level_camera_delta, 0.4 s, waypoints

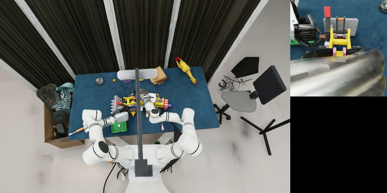R -87 1200 597, -72 70 -5, -7 0 100, 24, tips -5 92 119, -20 115 148, -18 82 83, -33 77 73, -53 77 67. L -175 1301 523, 2 75 67, 100 -5 3, 15, tips -6 97 131, 14 111 157, 19 77 104, 39 77 99, 54 76 80. Camera 1356, 0 89 45, 100 0 0

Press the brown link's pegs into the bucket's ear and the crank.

R500500500500500500476t500500501i500499500 L500500499500499500506t500500501i500500500r500500500
